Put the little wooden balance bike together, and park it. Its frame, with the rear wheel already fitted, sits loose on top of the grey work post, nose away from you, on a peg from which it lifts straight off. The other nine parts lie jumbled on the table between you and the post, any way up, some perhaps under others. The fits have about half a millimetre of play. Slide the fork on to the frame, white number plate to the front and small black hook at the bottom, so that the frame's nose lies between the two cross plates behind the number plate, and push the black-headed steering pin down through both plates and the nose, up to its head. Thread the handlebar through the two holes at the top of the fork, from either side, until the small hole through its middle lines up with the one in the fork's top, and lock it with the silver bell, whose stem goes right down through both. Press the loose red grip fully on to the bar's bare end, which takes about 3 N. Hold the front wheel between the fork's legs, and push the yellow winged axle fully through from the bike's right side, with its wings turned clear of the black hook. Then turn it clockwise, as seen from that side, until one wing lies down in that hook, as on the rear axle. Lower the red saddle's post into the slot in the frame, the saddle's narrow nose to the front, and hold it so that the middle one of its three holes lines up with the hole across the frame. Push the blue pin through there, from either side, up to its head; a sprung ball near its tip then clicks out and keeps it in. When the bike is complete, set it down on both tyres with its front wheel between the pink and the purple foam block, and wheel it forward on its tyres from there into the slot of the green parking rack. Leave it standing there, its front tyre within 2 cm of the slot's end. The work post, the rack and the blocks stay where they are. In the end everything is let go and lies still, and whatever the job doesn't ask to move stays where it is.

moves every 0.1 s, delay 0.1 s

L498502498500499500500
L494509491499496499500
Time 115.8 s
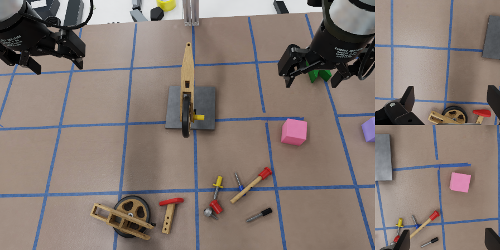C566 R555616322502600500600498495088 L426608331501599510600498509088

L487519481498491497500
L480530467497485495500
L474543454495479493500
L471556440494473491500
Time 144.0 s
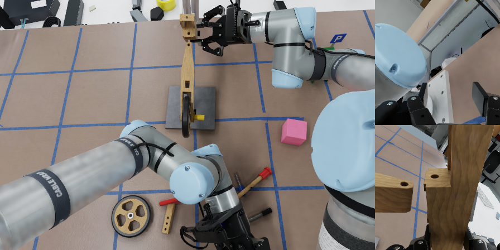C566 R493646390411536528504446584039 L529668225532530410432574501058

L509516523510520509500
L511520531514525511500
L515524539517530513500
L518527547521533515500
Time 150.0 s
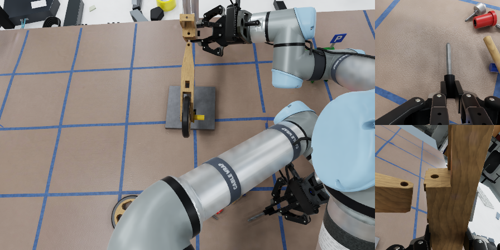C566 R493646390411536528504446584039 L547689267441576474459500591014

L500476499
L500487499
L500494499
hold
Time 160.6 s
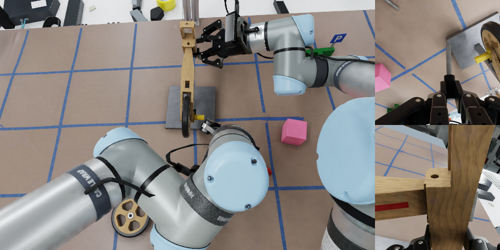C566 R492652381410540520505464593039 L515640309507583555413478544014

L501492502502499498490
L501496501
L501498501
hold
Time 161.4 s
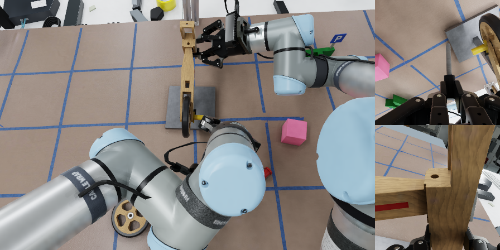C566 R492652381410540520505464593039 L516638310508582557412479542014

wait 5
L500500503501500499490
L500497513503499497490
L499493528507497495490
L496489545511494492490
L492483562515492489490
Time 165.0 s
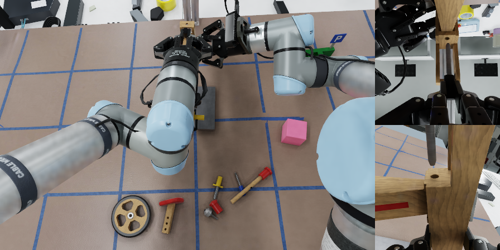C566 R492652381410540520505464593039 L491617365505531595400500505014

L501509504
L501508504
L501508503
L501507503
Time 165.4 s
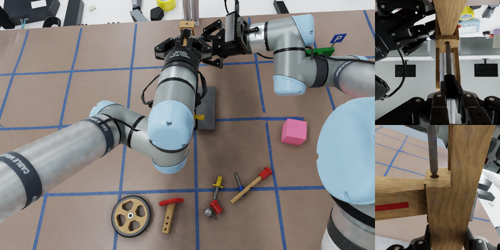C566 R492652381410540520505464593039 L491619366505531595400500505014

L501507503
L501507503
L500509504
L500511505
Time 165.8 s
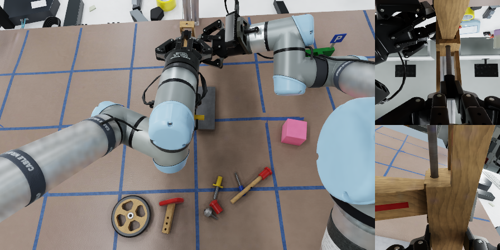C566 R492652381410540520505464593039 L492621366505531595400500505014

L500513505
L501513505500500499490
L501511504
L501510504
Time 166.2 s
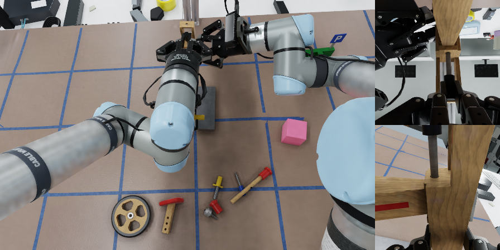C566 R492652381410540520505464593039 L491624367505531595400500505014

L501510504
L501510504
L501510504
L501509504
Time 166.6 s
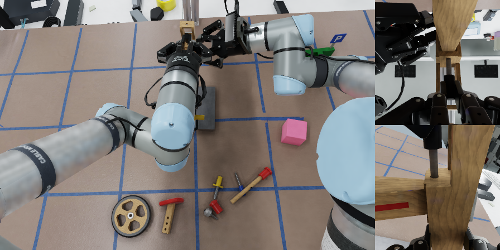C566 R492652381410540520505464593039 L492626368505531595400501505014

L501510503
L501509503498501500490
L501508502
L501507502
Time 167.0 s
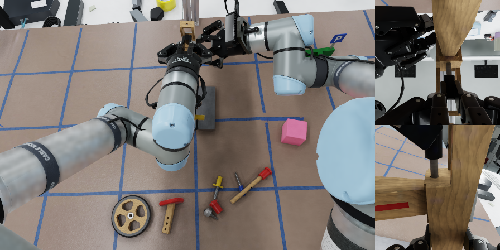C566 R492652381410540520505464593039 L492628369506531595400501506014

L501507502
L501506502
L501506502501500500490
L501506502
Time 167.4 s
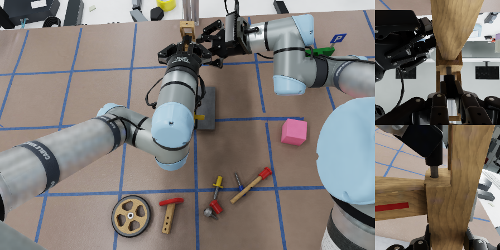C566 R492652381410540520505464593039 L492629369506532595400501506014

L500505502
L500505502
L500505502
L500505502499500501490
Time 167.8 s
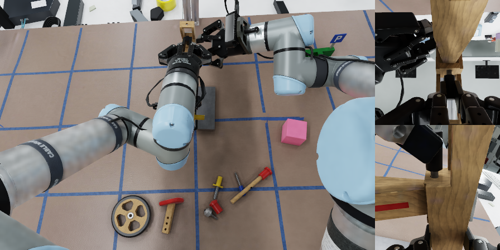C566 R492652381410540520505464593039 L492630370506531595400501506014

L500506502497500501490
L500505502
L501505502
L501504502500500500490
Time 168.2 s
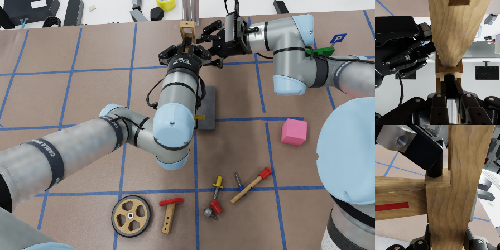C566 R492652381410540520505464593039 L492631370506532594400500506014

L501502501
hold
hold
hold
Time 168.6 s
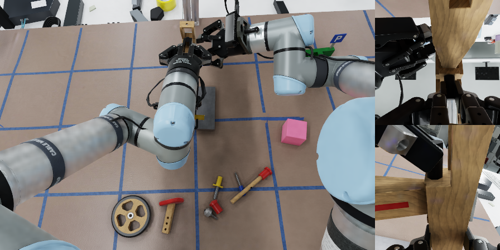C566 R492652381410540520505464593039 L492631371506532595400501506014

hold
hold
hold
R499499500499500500522 L500501500499500500522
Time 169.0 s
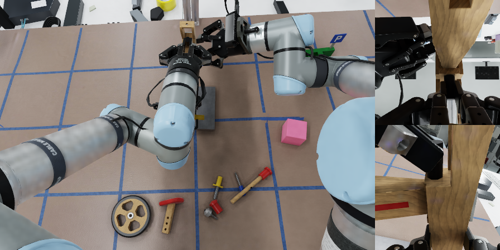C566 R492652381410540520505464593039 L492631371506532595400501506014

R500499500499500500522 L500501500499500500522
R500499500499500500522 L500501500499500500522
R500499500500500500522 L500501499499500500522
R500499500500500500521 L500498499500500500514
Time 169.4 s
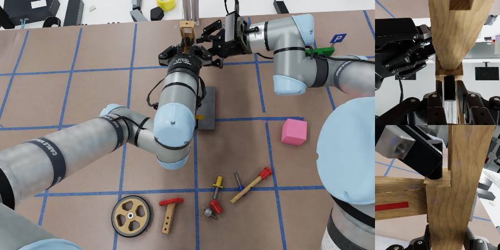C566 R492652381410540520505465594056 L492632371505532594400500506036

R500499500500500500505 L500495498
R505497499 L500494492
R510495498 L500493487
R515493497 L500493482
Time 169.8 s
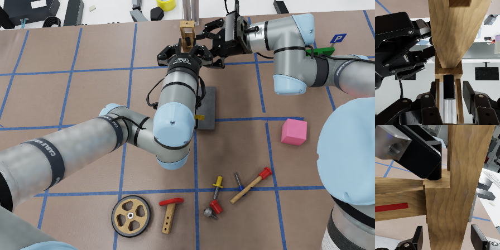C566 R493652381410540520505465594060 L491631370505532595400500506036

R520493495 L500492479
R521492495 L500492477
R522492495 L499492476
R523492495 L499492476
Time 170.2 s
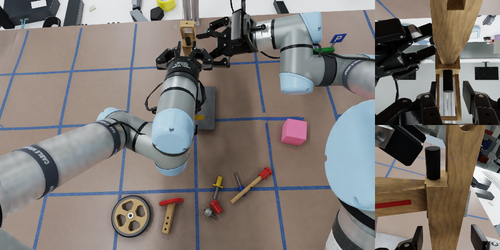C566 R497650380410540520505465594060 L491629365505532594400500506036

R523492495 L499491475
R523491494 L499491475
R519493495 L500493480
R513496497 L497490484498501501500
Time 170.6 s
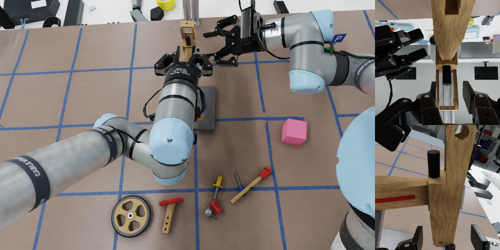C566 R503647379410540520505465594060 L491627360505532594400500506036

R508498498 L494488488496501503500
R504500499 L492485490495502505500
R502501499 L490483491493502506500
L488481491493502507500
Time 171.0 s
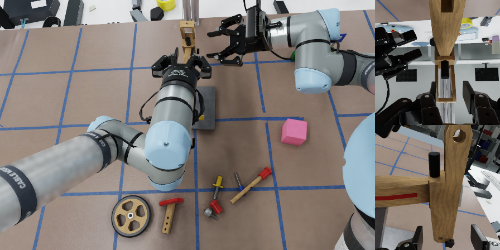C566 R504647379410540520505465594060 L490624357505535593400498507036

L489483492493502507500
L489483492494502507500
L488484491494502506500
L487484491494502506500
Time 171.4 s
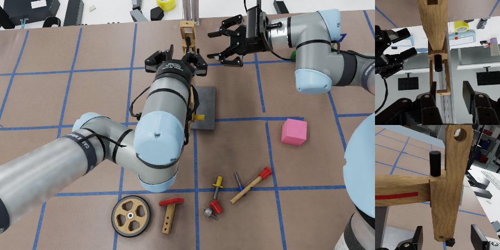C566 R504647379410540520505465594060 L487620355505541591401493508036

L486484490493502506500
L485483490493502507500
L485483490493502507500
L488486492494502506500
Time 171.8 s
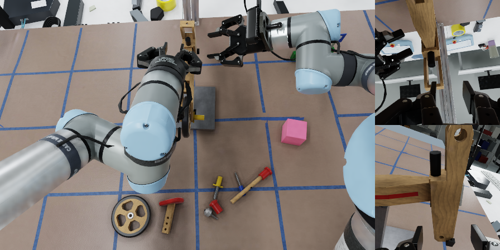C566 R504647379410540520505465593060 L483616353504546589401488510036

L488486492495501505500
L487485492495501505500
L486484491494501505500
L485483491494502506500
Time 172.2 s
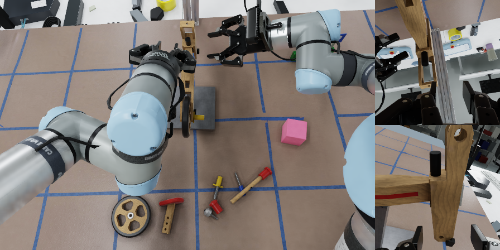C566 R504647379410540520505465593060 L480613351502551586402484512036

L485483490494502506500
L485483490494502506500
L486484491494502505500
L485484491494502505500
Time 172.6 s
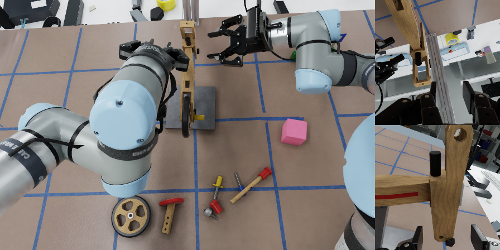C566 R504647379410540520505465593060 L477609348501555583403480514036

L485484491494502505500
L485484490494502506500
L484484490494502506500
L484483490495502506500
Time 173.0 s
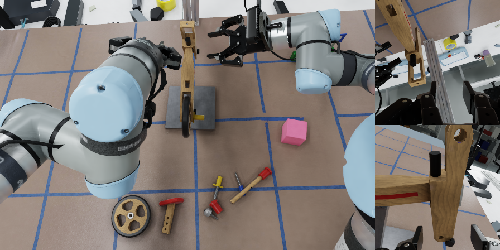C566 R504647379410540520505465593060 L473605346500560580404477517036

L484483490495502506500
L485484490495501505500
L488487492496501504500
L488488493496501504500
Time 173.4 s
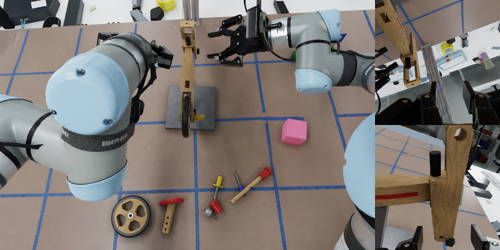C566 R504647379410540520505465594060 L469602344498563578406473519036

L489489493496501504500
L489489494496501504500
L490490494496501503500
L491490494497501503500
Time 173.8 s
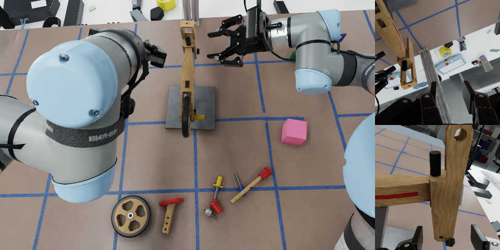C566 R504647379410540520505465594060 L466599342496566575407471521036

L492491495497501503500
L492492495498501503500
L493492496498501502500
L494493496498501502500
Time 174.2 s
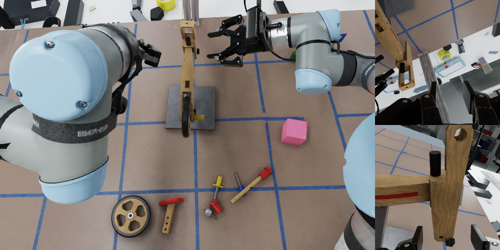C566 R504647379410540520505465594060 L464598341495567574408469522036

L494494496
L495494497498501502500
L495495497
L496495498
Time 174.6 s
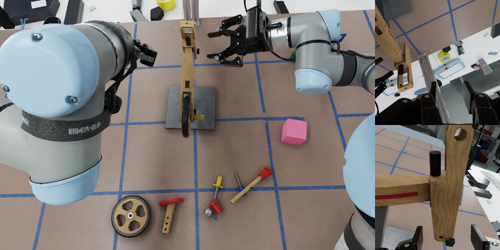C566 R504647379410540520505465594060 L463596340495568573408468523036

L496495498
L497496498499500501500
L497496498
L497496498499500501500
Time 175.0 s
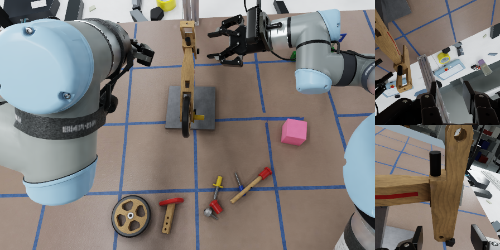C566 R504647379410540520505465594060 L462596339494569572408468524036

L497496498
L497496498499501501500
L497496499
L497496499499501501500
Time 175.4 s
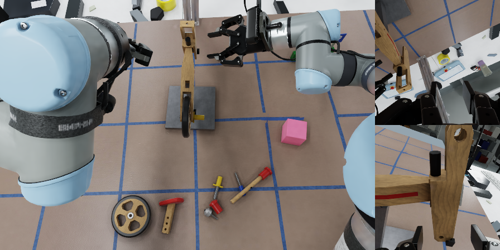C566 R504647379410540520505465594060 L461595339494570571409467524036

L498496499
L498496498499500501500
L498496498
L498497499
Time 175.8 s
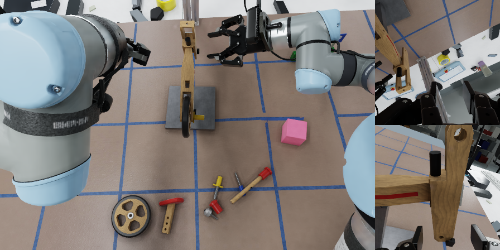C566 R504647379410540520505465594060 L461594338494570571409467525036

L498498499
hold
hold
hold
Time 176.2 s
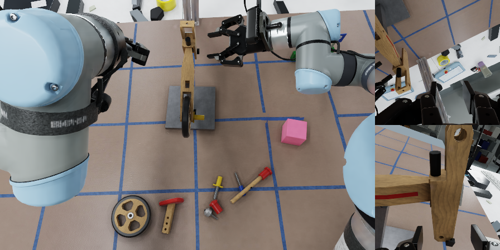C566 R504647379410540520505465594060 L460594338493571571409467525036

hold
L501514498496502503500
L504552491486505509500
L505606475471510518500
L505602476472510517500
L502643452459515524500
L501612459468512519500
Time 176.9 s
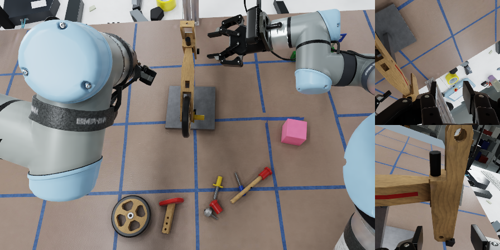C566 R504647379410540520505465594060 L461615334488582556416462538036

L494643431455518526500
L494610442465514520500
L485632413452520526500
L486600429463516520500
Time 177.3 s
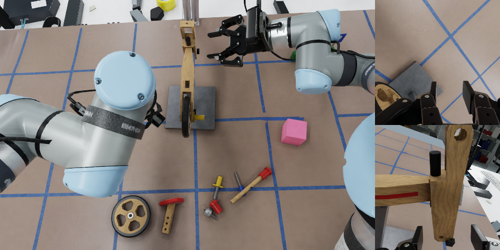C566 R504647379410540520505465594060 L460645320477593529429463561036

L476611404453520524500
L480581424464516518500
L472583407457518520500
L469573404456519520500
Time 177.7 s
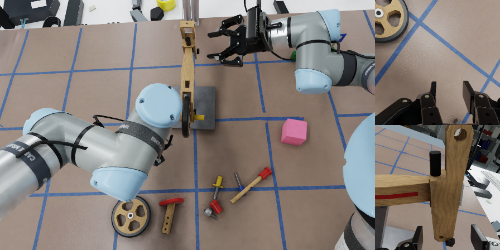C566 R504647379410540520505465594060 L455669300462593501446477581036

L471559414461516517500
L478541436471512512500
L486524459482508508500
L492513477490504504500
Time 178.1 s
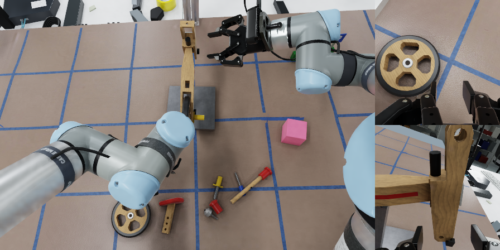C566 R504647379410540520505465594060 L449682281450584480458496591036

L496507488495502502500
L498504493
L499503496
L500502498
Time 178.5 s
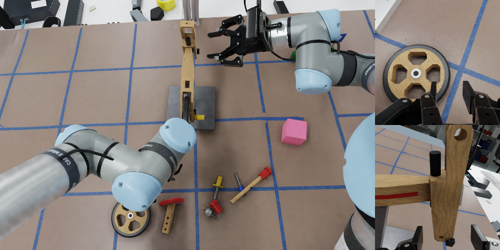C566 R504647379410540520505465594060 L448684279448582477460500591036

hold
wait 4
L497504499
L494509498
L491514496
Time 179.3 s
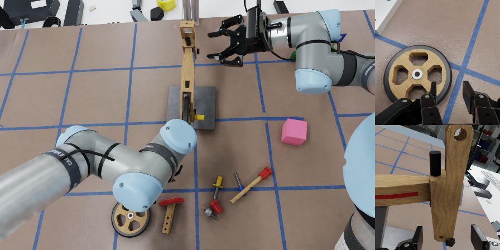C566 R504647379410540520505465594060 L448684278448582477460500592036

L491513496
L489515496
L489516496
L487518495
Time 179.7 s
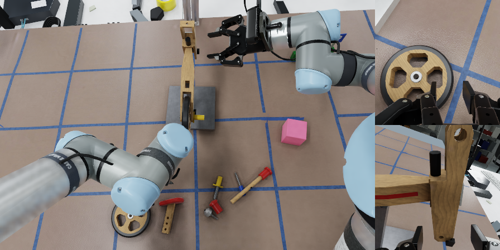C566 R504647379410540520505465594060 L446688277448582477460500592036

L489515496
L489516496
L489516496
L489515496
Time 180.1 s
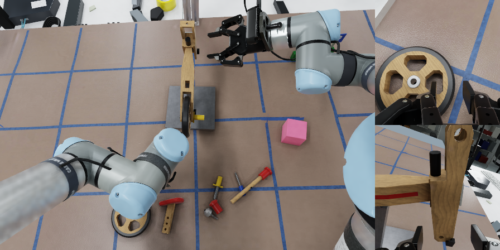C566 R504647379410540520505465594060 L443692276448582477460500592036

L490514496
L492511497
L493509498
L495506499
